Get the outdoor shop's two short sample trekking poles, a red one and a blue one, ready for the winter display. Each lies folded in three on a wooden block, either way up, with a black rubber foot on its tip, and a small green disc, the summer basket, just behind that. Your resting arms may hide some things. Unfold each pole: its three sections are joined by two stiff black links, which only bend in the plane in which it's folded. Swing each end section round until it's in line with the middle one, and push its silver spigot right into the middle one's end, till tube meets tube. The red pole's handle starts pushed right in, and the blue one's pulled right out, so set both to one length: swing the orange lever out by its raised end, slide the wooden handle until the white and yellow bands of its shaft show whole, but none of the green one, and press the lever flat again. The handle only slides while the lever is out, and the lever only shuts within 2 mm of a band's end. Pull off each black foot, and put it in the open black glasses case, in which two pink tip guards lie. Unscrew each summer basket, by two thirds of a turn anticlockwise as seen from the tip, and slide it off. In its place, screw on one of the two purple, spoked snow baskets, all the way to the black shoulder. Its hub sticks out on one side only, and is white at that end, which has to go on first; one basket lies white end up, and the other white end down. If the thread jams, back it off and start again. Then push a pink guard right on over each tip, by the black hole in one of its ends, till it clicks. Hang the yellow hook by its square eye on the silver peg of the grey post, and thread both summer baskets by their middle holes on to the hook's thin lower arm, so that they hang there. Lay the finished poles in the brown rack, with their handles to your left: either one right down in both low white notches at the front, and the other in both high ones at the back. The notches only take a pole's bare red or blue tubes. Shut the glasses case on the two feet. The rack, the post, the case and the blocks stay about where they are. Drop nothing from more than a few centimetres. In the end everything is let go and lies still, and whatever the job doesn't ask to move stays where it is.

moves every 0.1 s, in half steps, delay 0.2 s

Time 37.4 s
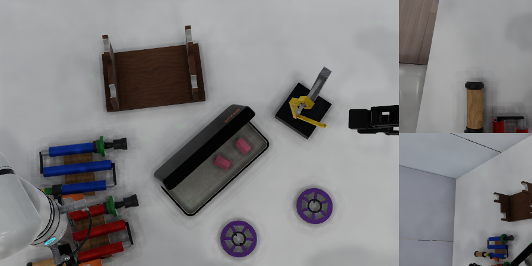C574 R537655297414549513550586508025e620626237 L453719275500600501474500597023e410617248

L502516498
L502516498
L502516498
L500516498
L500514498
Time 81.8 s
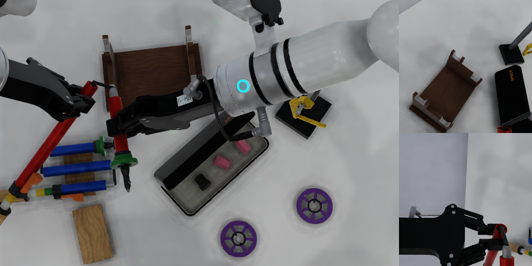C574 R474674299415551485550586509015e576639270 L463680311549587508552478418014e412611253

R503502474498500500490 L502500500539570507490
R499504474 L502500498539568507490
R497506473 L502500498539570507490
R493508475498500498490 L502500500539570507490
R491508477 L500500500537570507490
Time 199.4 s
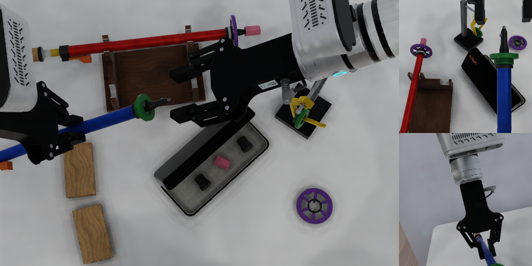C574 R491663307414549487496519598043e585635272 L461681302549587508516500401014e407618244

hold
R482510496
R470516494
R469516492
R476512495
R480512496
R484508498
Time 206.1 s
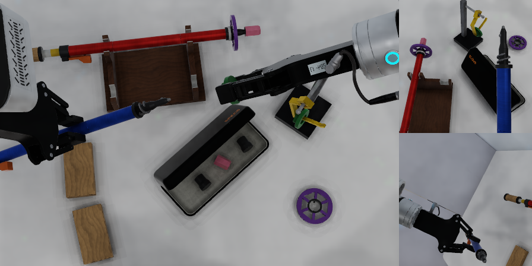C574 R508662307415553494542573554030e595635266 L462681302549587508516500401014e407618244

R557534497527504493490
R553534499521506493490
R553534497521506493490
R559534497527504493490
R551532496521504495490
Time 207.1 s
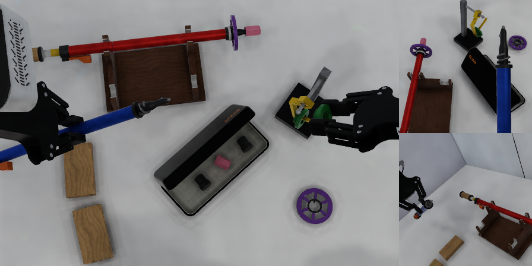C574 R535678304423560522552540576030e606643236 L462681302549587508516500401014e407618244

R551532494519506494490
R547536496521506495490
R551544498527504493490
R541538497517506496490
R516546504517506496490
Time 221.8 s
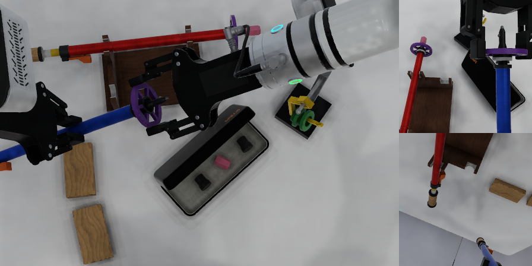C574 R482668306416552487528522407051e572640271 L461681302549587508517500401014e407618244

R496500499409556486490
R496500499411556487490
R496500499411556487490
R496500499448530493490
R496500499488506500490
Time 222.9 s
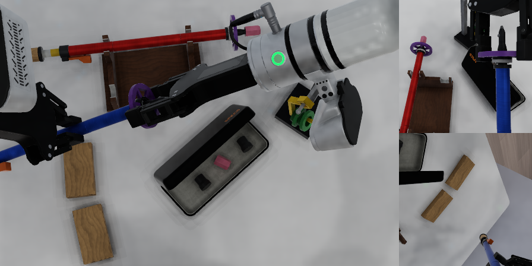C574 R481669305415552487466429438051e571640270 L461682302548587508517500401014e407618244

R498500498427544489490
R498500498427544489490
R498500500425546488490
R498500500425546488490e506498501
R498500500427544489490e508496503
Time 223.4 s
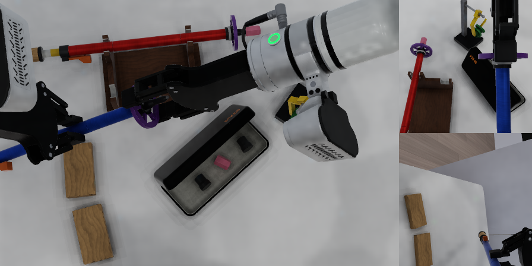C574 R481668305415551487447416514051e570641269 L461681302549587508517500401014e407618244

R500500500427544489490
R500500500425546488490
R500502500459526493514
R500502500492506497512
R500502500500500500509
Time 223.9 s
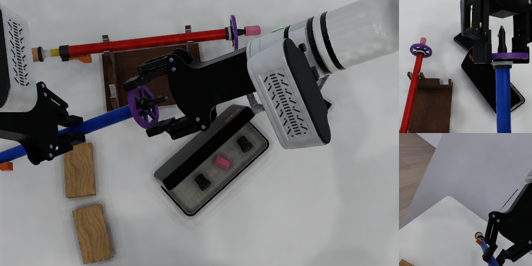C574 R481668305415551487459453578051e570641269 L461681302549587508516500401015e407618244

L490506501
L490506501
L492504499
L496502499
R526484505
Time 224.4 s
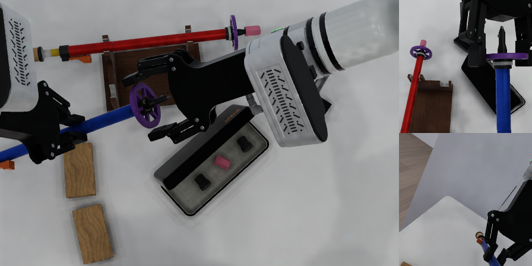C574 R481669305415552487460455580061e571641269 L462681302549587508516500401014e407618245

R551470509
R567464512
R545476508
R520490504470518494500 L498500504506514501490
R504500499443534491500 L497500508514526502490
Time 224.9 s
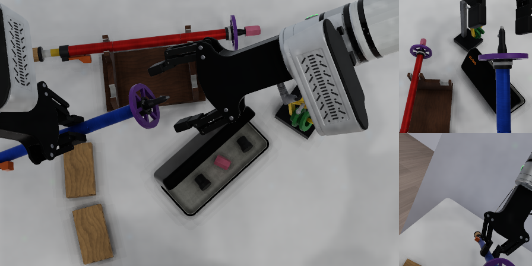C574 R489663307415551487460455580061e575639270 L462681302549587508516500401014e407618245

R521522495460536485500 L501500508518530502490
R540542489482530480500 L503500508518530502490
R550556486489530478500 L501500510516530502490
R550556486491532479500 L503500510516530500490
R550556484491532479464e531526449 L503498508518530500490
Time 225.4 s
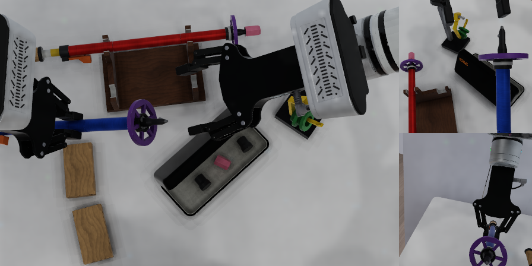C574 R497668306419559496485486598061e579643265 L460681304549587508489515402014e408617246

R550554484489532478464e530520453 L503498508518530502490
R552554488489532478475 L503498510518530502490
R552552490491532479493 L503500510516530502490
R548554486489532478500 L503500510516530502490
R544556485489532478500 L505498509518530500490
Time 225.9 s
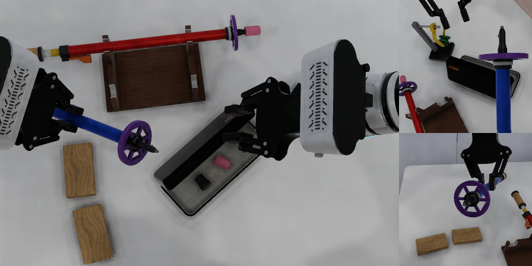C574 R509681302433573512512496599025e584649254 L460681306549587508462529412014e409616248

R532562486491530479500 L505500509518530500490
R522564489491530479500e495510477 L503500510516530502490
R503564490490530481500e489508489 L503498510516528502490
R494558497492524483500 L505500507514524502490
R488548497494518487500 L503500504510518499490
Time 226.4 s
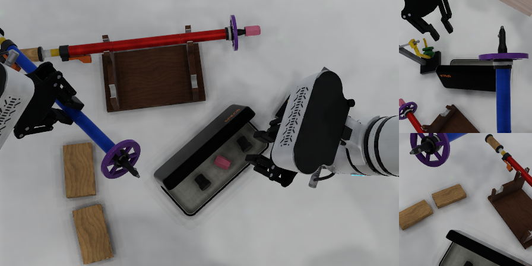C574 R515697299452586520540500592025e582652247 L460681309549587508439540432014e410615249

R488536498495516491500 L503500504504508499490
R488530498497512494500e502494514 L504500502
R490524499499508494500e513488524 L506498501
R498520504499506492500 L506498499
R498516504499506494500 L506498499
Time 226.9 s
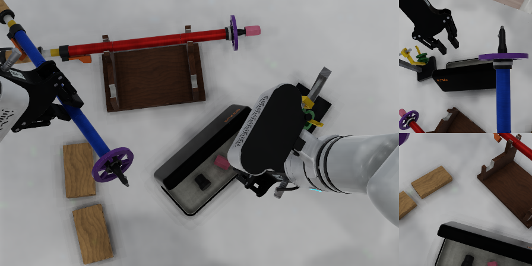C574 R512706298461590521551502586025e578653247 L459682309549587508434543438014e411615250

R496512501499504496500e506492517 L504500501
R496512499499504496500e511488522
R499512504501504496500
R498512502501504496500
R498510502
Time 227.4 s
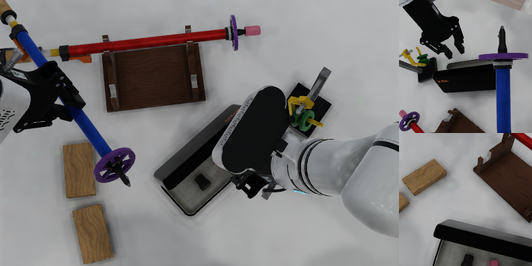C574 R511710298466592522556501583025e579651251 L460681309549587508434543438014e411615250

R498504500e508490515
Re512490516
R504500502
hold
hold
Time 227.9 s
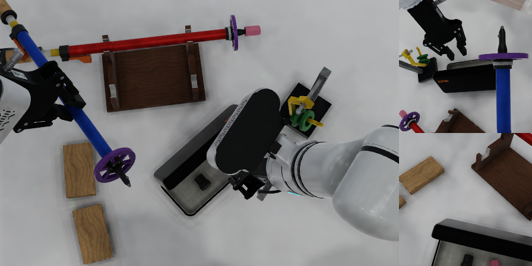C574 R511711298468592522557500582025e580651253 L460681309549587508434543438014e411615250

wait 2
R491524507
R484546512
R483548510
R487526506e502492516
R489520505e505488521
R493522509
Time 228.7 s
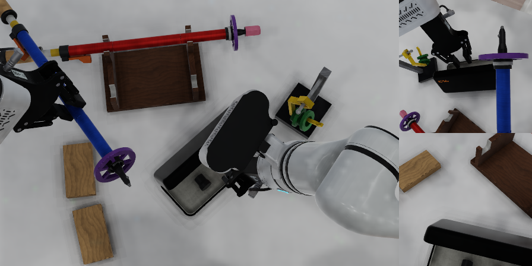C574 R509719300468592522557500582025e578651252 L460681309550587508434543438014e411615250

R493526505
R492520503
R492516503e500492516
R494512503e503488521
R497512506
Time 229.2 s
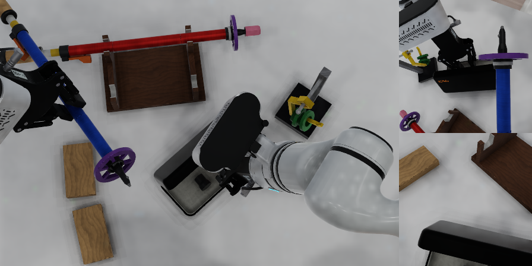C574 R507724301468592522557500582025e578650255 L460681309550587508434543438014e411615250

R497514506
R496514501
R494508499
R496504499498500500475e502492514
R498502500498500500475e504490515
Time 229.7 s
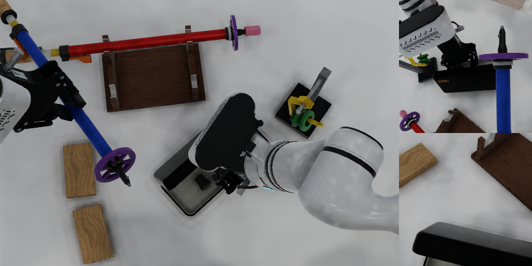C574 R506727302468592523557500582025e578649257 L460681309550587508434543438014e411615250

R502500502500500500485
R502502500500502500485
R500500500500502500485
hold
hold
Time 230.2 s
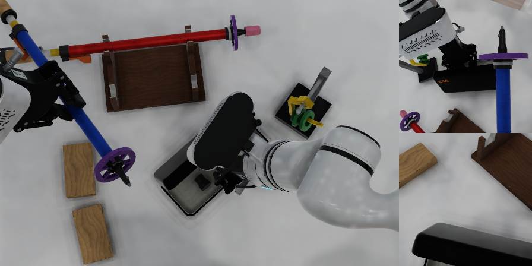C574 R506727303468592522557500582015e578648258 L460681309550587508434543438014e411615250

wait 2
R515458490
R529414479
R528400471491504505490
R520404466483508508490
R500418466474512513490
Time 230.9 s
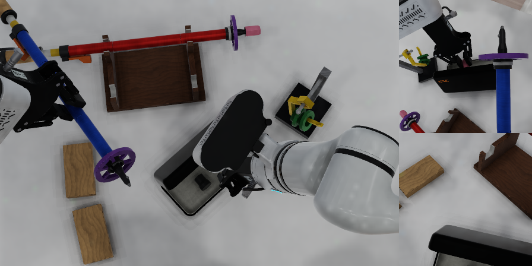C574 R508713298466592520558503581015e582646260 L460681309550587508434543438014e411615250

R484432468472512517490
R476442469469512518490
R472446468469514520490
R474448468469514520490e488504500
R474448466469514518490
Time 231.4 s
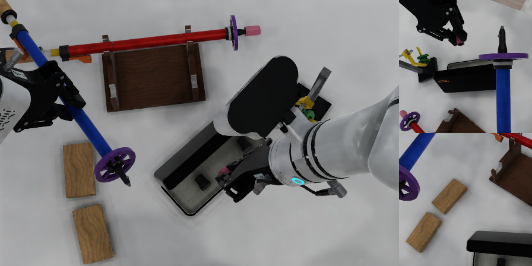C574 R505697291455589504564529571015e584643263 L460681309550587508434543438014e411615250

R470448464467514518490
R470448468467512520490
R470448468469514520490
R470446468469514520490
R470446466469512520490
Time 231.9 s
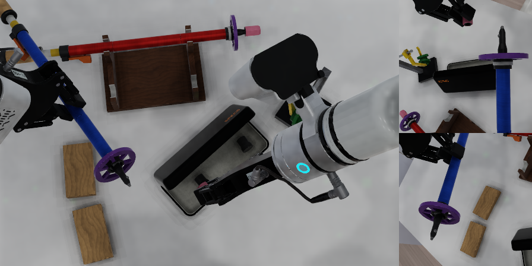C574 R498683283440579487565557550015e582643263 L460681309550587508434543438014e411615250

R472448468467514520490
R469452472467514520490
R467458478467514520490
R464480495476512515490
R468500510485508508490
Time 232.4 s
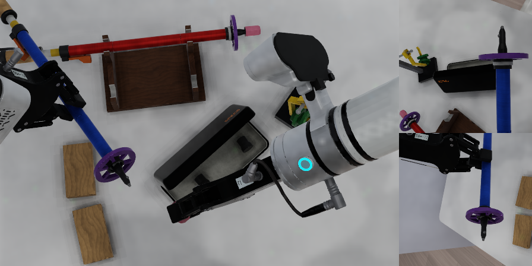C574 R490669275424560475556580521015e580646261 L460681309550587508434543438014e411615250

R476508517491504505490e499496506
R478504513493502505490e505494509
R484502512495504505490
R487502508496504503490
R487504506496502503490
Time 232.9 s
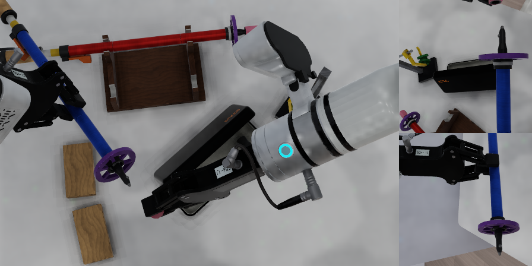C574 R484669277420553473552584511015e578646261 L460681309550587508434543438014e411615250

R489504509496502503490
R487502508496502503490e505494509
R487502506e507492509
R495502505
hold
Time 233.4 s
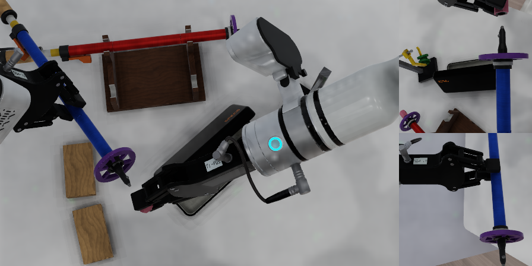C574 R481670279418550473550586507015e577646261 L460681309550587508434543438014e411615250

hold
hold
R495502505500502500490
R491504509502504500490
R488506513
R488504515
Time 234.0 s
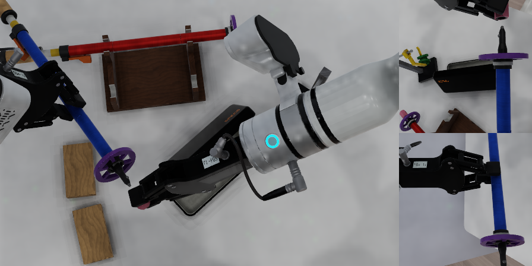C574 R480671280417550474550586507015e577645262 L460681309550587508434543438014e411615250

R486506518
R483506520
R490504513e504488515
R493502511e506488513
R494504513
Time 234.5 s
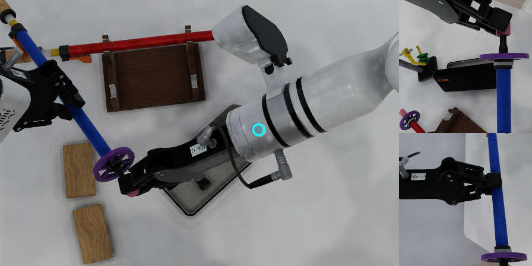C574 R477672283417550474550586507015e575645264 L460682310549587508434543438014e411615250

R492504515
R493504511
R493502511 L502498496
R497500508 L504498497
R502496502 L507496495
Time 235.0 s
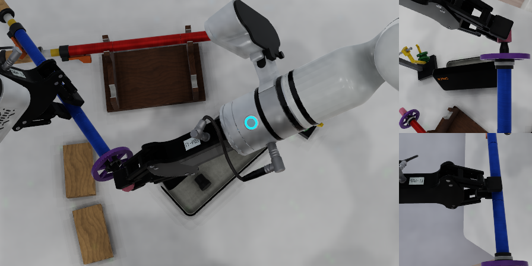C574 R476673285418550473550586507015e575643266 L459682310549587509434543438014e411615250

R504496501e519500496 L507496495
R504498502e516498498 L504498497
R501500508
R501502508
R501502508
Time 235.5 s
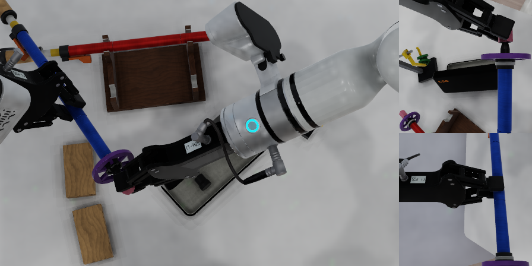C574 R476672284418550473550586507015e577642266 L460681309549587508434543438014e411615250

R501502508
R499502506
R499502506
R499500504
R499500504
R499502504
R499502504
R499500504
R499500504
R499500504
R499500504
R499500504502502500515
R499500504502502500515
R499502504500502500513
R501500492 L493504505
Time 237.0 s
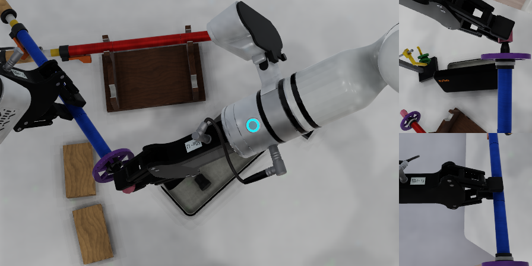C574 R476672285417550475550586507021e577642266 L461681309550586508434543438014e411615250

R501500492 L493502505
R501498496 L496502503
L498502504
R526484505
R551470514
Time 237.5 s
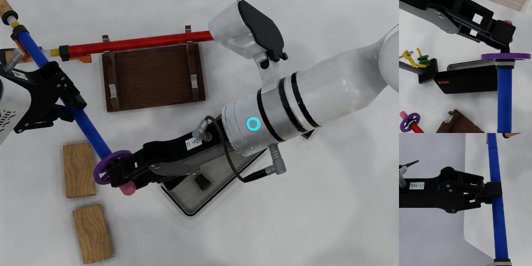C574 R476673285417550475550586507029e578642266 L460681309550586508434543438014e411615250

R546476518
R546486520507498493500
R555486525514494488500
R544500532521490480500
R525516527525488475500
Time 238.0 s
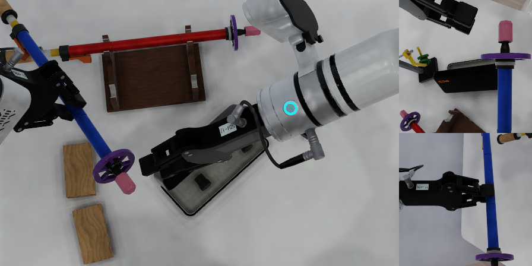C574 R486668289419553476552585509029e582639268 L460681309550586508434543438014e411615250

R517524526526488473471
R517524526525490475471
R517524526525490475482
R517524526526488473500
R515524528528488473500
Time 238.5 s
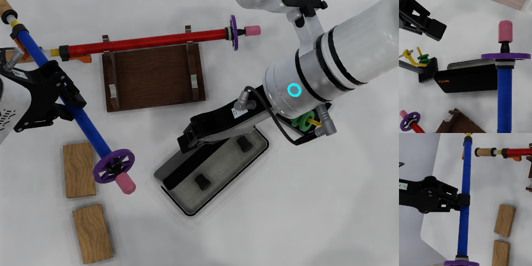C574 R493672295434573482567568530000e582630276 L460681309550586508434543438014e411615250

R515526528527488475500
R513530528525488475500
R513534528525490475500
R507540525525490475500
R503546523525488475500
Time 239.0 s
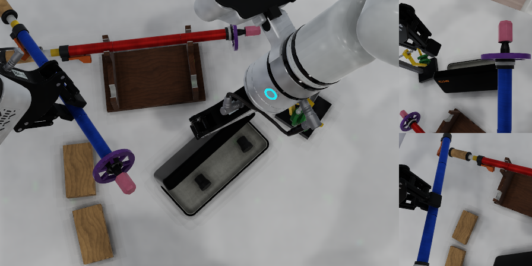C574 R497681302456590496576540551000e576624281 L460681309550586508434543438014e411615250

R494552519525488477500
R492554517521490480500
R490546513516492486500
R493536511513494490500
R491530509509496491500
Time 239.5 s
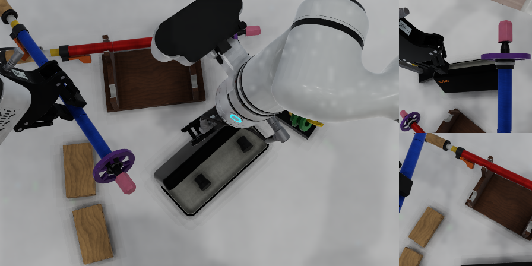C574 R498693307473596509577516562000e569624282 L460681309550586508434543438014e411615250

R493526507507496491500
R493520505507496493500
R493516505506498497500
R495512505504498497500
R498512504504498497500
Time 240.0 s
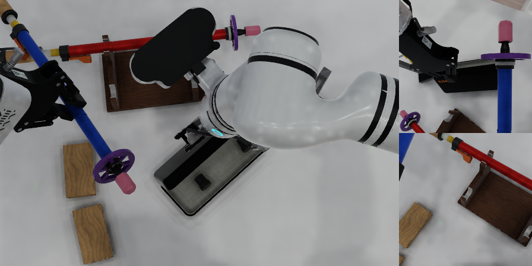C574 R496700308480597516575505566000e563625282 L460681309550586508434543438014e411615250

R498512504504498497500e487510494
R496512503504498497500
R500512502
R500506502
hold
